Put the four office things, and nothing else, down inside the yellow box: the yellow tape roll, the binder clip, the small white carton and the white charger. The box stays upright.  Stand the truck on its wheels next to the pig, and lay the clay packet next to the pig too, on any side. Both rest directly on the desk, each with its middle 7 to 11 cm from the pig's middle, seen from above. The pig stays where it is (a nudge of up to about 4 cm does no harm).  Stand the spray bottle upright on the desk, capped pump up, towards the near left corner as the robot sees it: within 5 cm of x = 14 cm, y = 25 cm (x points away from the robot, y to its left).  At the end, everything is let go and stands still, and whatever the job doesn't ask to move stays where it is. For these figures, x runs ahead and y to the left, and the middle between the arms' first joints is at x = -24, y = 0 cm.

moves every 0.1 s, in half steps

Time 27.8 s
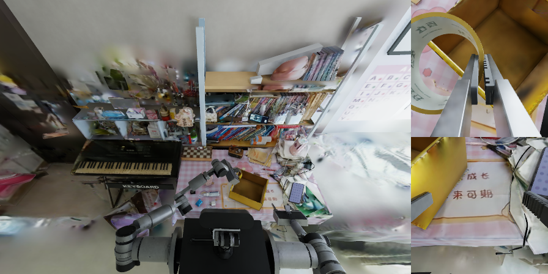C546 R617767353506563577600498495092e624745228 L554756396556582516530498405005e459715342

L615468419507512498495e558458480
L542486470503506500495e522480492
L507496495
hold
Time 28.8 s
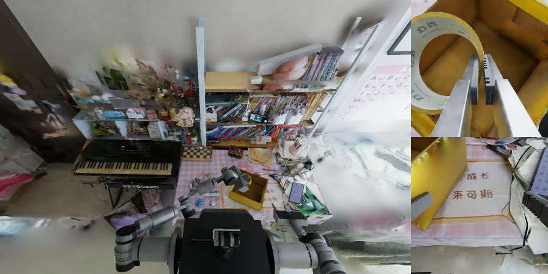C546 R617767353506563577600498495092e624745228 L569768387558580515524500403005e466714338

L495644491e496550473
L496562492e497522487
L501510498
hold
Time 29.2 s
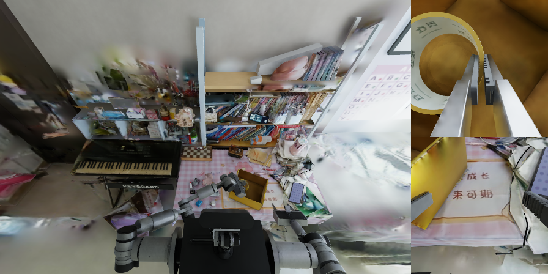C546 R617767353506563577600498495092e624745228 L568782386558581514525499403005e465720335

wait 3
L500502500
L500504500
L500506500
L500506500
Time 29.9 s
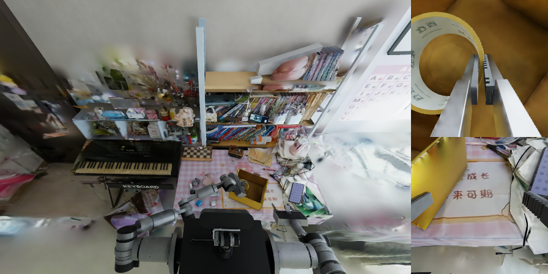C546 R617767353506563577600498495092e624745228 L568783386558581514525499403005e465720335

L500504500
L500504500
L500506500
L500506500
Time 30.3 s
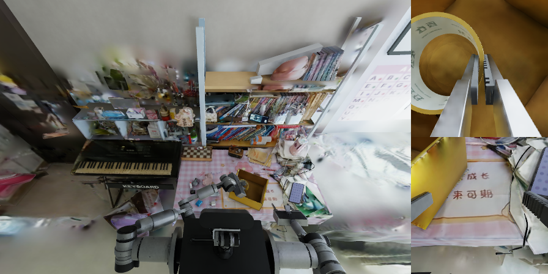C546 R617767353506563577600498495092e624745228 L568784386558580515525500403005e465720335

L500504500
L500504500
L498506499
hold
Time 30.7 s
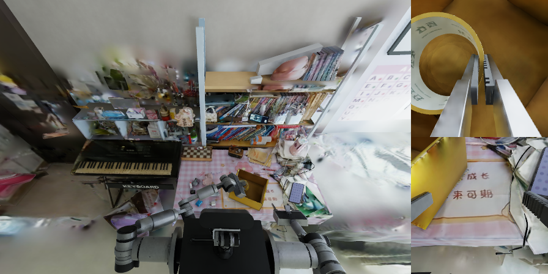C546 R617767353506563577600498495092e624745228 L568784386558580514525500403005e466720335

hold
hold
hold
L500500500500498500516
L500500500500500500516
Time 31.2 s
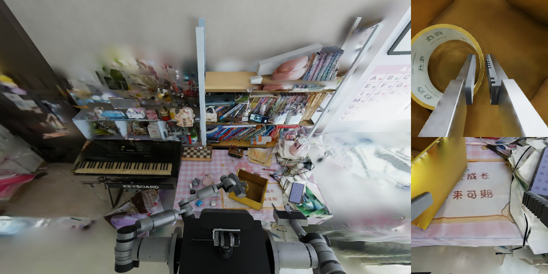C546 R617767353506563577600498495092e624745228 L568784386558580515525500403011e466720334

L500500500500500500510
hold
L491486498
L481472495
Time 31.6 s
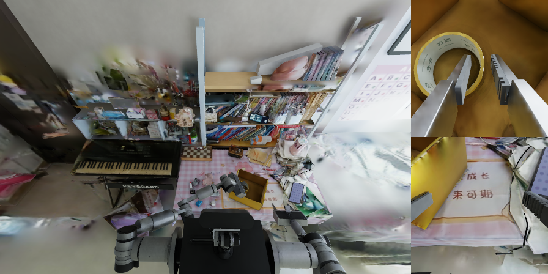C546 R617767353506563577600498495092e624745228 L568781385558580515525500403020e464721335

L462450492
L450434488
L443428487497484503500
L438422488496468505500
